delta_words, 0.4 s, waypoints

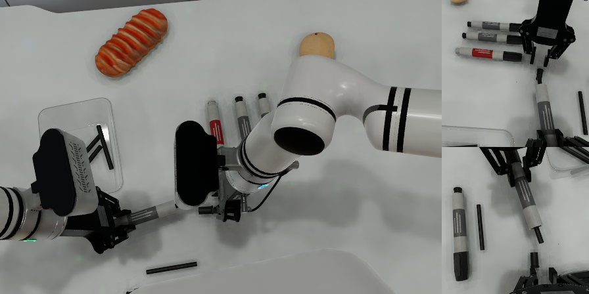R -3 742 204, -26 97 -1, -5 -1 100, 22. L -141 722 168, 47 87 16, 32 0 -95, 19. Camera 774, 0 93 37, 100 0 0

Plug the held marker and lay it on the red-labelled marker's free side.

R left 7 down 18 near 5 tipaway 0 close 9 L right 0 close 19
